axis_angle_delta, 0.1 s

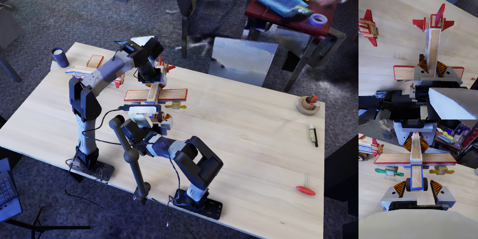R 263 32 143, 91 8 -41, 19 -96 21, 95. L 392 75 201, 28 -13 -95, 20 -96 19, 31. Camera -246 -248 1037, 51 17 -85, 32 -95 0

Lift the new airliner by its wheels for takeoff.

right position: 0.1 0.6 -0.1; rotation: 0.70 0.50 0.52 1.8; gripper: 9.6
left position: 0.0 0.0 0.0; gripper: 0.0
